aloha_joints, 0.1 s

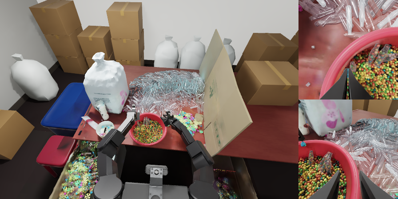R joints -47 18 44 -59 -42 19 18, 649 -53 184, 69 65 -32, 69 -73 0, 31. L joints 57 -20 -53 60 55 30 -64, 647 189 148, 45 -6 -89, 3 -100 8, 1. Camera -87 17 1206, 67 4 -74, 6 -100 0
[0.990, -0.346, -0.920, 1.040, 0.955, 0.525, -1.117, 0.01, -0.827, 0.309, 0.776, -1.028, -0.725, 0.333, 0.312, 0.31]

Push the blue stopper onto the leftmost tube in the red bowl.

[0.999, -0.325, -0.919, 1.013, 0.958, 0.517, -1.110, 0.00, -0.827, 0.309, 0.776, -1.028, -0.725, 0.333, 0.312, 0.32]
